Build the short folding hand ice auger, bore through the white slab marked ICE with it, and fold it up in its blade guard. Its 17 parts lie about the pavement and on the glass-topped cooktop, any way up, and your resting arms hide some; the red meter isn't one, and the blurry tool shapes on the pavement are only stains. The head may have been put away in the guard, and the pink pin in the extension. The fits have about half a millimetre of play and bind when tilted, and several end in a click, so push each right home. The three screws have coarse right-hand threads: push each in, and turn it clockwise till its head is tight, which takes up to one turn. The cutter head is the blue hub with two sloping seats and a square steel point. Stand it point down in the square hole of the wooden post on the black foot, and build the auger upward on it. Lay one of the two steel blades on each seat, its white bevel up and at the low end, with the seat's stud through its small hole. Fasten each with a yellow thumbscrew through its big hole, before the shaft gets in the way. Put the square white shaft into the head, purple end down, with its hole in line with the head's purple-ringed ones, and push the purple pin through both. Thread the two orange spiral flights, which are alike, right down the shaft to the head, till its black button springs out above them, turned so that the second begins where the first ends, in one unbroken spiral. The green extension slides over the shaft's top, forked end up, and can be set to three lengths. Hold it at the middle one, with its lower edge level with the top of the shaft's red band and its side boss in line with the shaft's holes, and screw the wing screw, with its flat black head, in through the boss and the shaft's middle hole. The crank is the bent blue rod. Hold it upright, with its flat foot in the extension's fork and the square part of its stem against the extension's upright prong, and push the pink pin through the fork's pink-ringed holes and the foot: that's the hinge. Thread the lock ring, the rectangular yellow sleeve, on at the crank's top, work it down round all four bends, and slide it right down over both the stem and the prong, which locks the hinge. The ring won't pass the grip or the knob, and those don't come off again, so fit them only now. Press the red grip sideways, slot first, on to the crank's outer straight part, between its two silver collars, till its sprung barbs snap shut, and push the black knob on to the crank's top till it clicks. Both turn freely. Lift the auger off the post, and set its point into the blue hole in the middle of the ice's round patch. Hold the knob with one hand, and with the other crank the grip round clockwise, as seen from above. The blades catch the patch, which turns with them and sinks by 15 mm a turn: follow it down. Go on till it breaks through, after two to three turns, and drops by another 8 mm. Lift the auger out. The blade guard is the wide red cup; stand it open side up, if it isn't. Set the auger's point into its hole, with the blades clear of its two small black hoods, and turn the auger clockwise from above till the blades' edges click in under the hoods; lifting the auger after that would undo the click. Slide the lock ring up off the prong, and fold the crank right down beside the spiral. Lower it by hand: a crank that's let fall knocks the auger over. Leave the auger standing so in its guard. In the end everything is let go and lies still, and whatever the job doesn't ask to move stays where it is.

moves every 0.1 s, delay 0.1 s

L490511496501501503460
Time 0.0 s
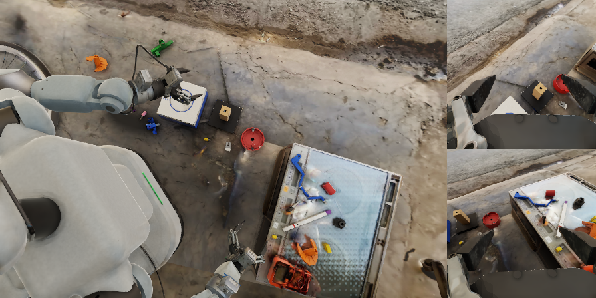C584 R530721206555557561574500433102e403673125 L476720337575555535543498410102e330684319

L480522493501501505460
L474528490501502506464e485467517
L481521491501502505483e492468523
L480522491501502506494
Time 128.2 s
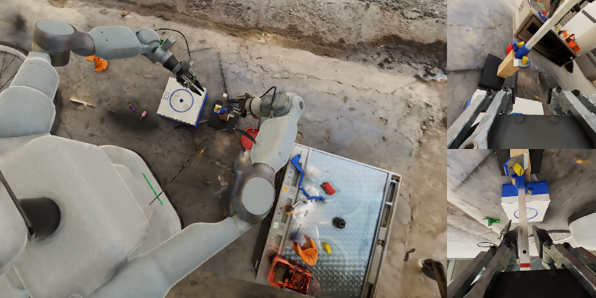C584 R503750325434571525465501406022e516661232 L472767343569540439470440426037e368675351

R541457487 L444506487522519510500
R526473494 L444510485522519511500
R510491500 L443512488522518511500
R497500501 L444514486522518511500
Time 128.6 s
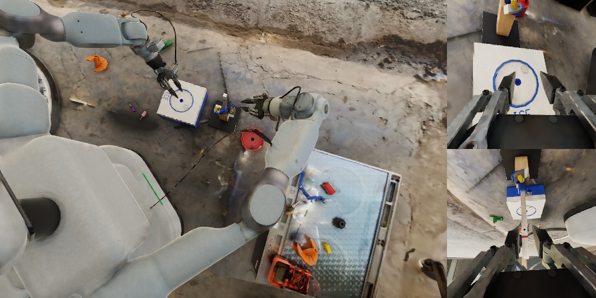C584 R516738321435571526465502407022e520655229 L446772342543571445458461418041e355657355

R497500501 L444517486522517511500
R498500501 L445519485521517511500
Re500494503 L443522485521517511500
Re500494503 L442525485520517511500
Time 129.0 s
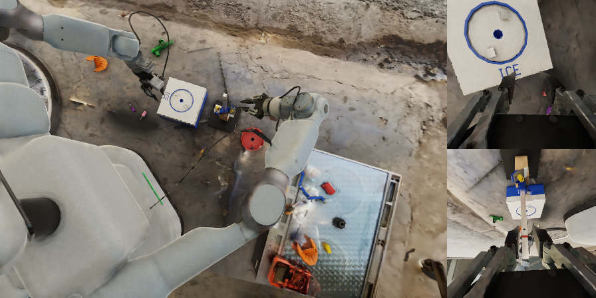C584 R515738321434570527465502407022e520654229 L422781342518593467443482420041e348647354

R501503498 L442526484520517512500
R500501500 L443529485520516512500
L444531483519516511500
L444533483519516511500
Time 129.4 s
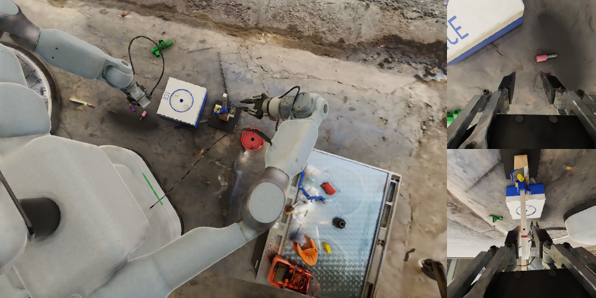C584 R515738321434571526465502406022e520653229 L399792341497600498427496431041e346648353

L443535485513517509500e481536479
L460521489508509507500e438550440
L479510496508501505500e430554424
L484503503507497504500e443540436
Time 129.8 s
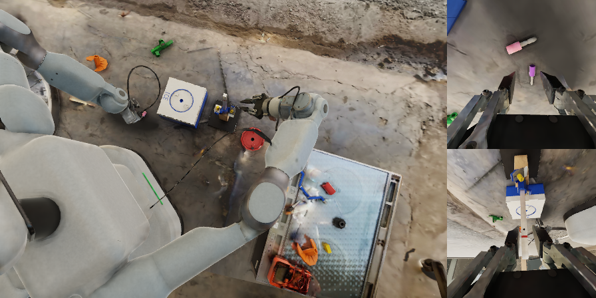C584 R515738321434571526465502406022e520653229 L387802335490598514415499447041e341659347

L476499508506494504500e457522452
L477497509504494503500e476506474
L492499503
hold
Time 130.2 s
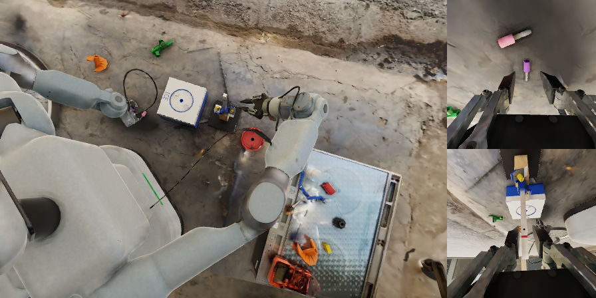C584 R515738321434571526465502406022e520653229 L382802336486597520417499444041e329668333

hold
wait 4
L498508501500500500493
L496515503500500500493
L496513503500500501495
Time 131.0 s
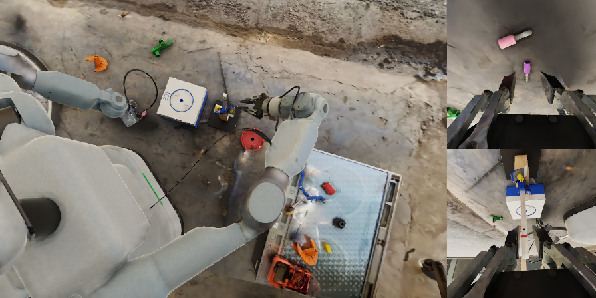C584 R515738321434571526465502406022e520653229 L382804336486597519417500444038e329669331

L497511504e495513485
L499511503e493514482
L496510501
L497506502
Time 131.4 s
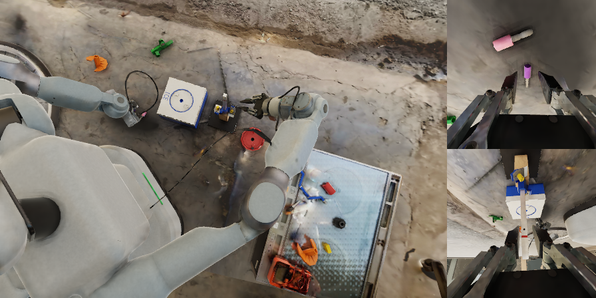C584 R515738321434571526465502406022e520653229 L381809337486597519417499444035e327674326

L499505502
L500506503e495510485
L501507503e494512481
L497508501
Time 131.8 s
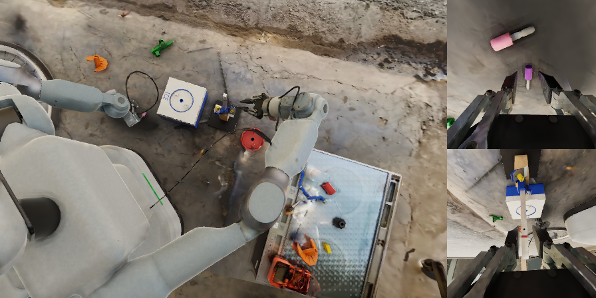C584 R515738321434571526465502406022e520653229 L381811338486597520417499444035e327676323

L498504502
L499501502
Le497503493
Le497503493
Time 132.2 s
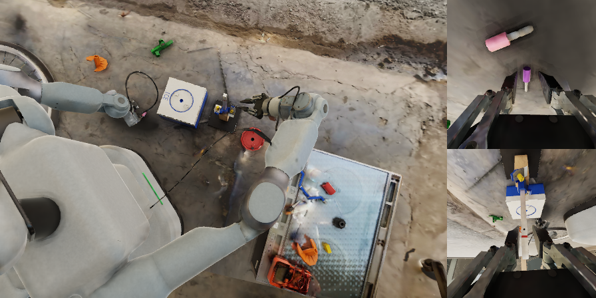C584 R515738321434571526465502406022e520653229 L380813339485597520417499444035e326678320

hold
hold
hold
hold
L500500500500499500466
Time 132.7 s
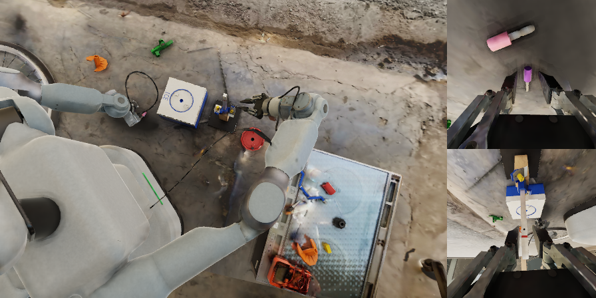C584 R515738321434571526465502406022e520653229 L380813339486597520417499444035e326679319

L500500500500499500466
L500500499500500500477
L500500499500500500490
L500500499500500500490
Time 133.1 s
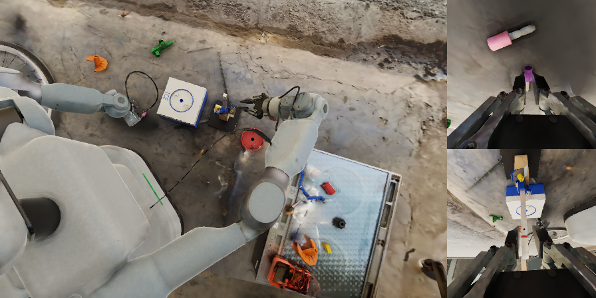C584 R515738321434571526465502406022e520653229 L380813339485597520418499443012e325678319

L500500499500500500490
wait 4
L501486499
L501471500
L518464485501507495490
L534465467501513491490e486488492
L543468454499515491490e489497486
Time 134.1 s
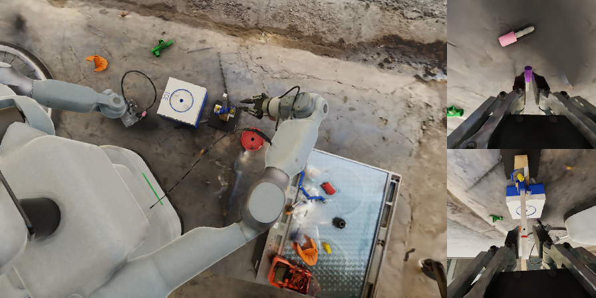C584 R515738321434571526465502406022e520653229 L384802336490597522414503449012e323673321

L547469458499515491490
L554471465500516490490
L555474467500516490490e503514490
L560477472500515490490e505521486
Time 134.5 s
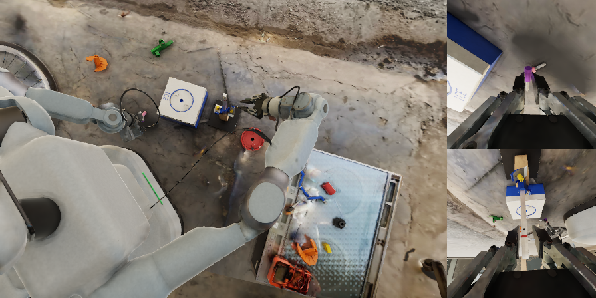C584 R515738321434571526465502406022e520653229 L403790320508597523406514470012e322674318

L561479474500514490490
L565480481501514490490
L564482483500514491490
L567485488500514491490
